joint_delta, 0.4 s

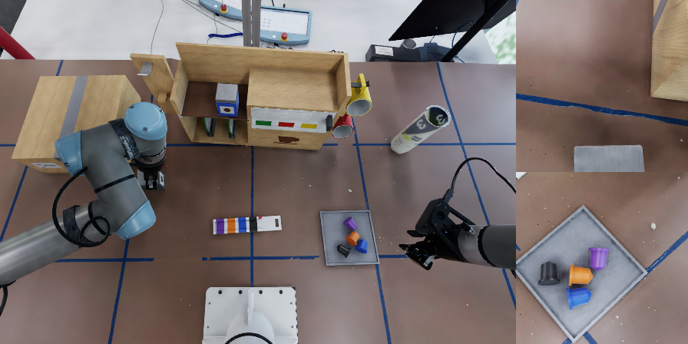R joints 20 -119 132 -51 98 29, 237 -422 153, 11 13 -98, 75 -66 0, 43. L joints -37 -120 -102 -68 -108 205, 443 302 103, -6 34 -94, 99 16 0, 57. Camera 196 -10 811, 34 -2 -94, -2 -100 2

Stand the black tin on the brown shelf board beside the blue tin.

L500446447520597845460
